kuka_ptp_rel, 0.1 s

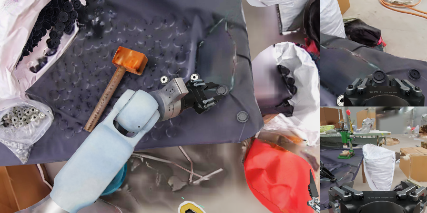R joints -97 80 33 129 10 -13 -5, 424 -197 127, 96 16 -23, 16 -99 -3, 103. L joints -1 -52 45 -72 -43 33 32, 620 61 21, 30 -56 -77, -88 -47 0, 32. Camera 448 -3 859, 14 27 -95, 3 -96 -27

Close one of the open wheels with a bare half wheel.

L: PTP_REL {A1 -0.02, A2 -0.14, A3 0.06, A4 0.17, A5 0.06, A6 0.02, A7 -0.06}
L: GRIP(27.1)
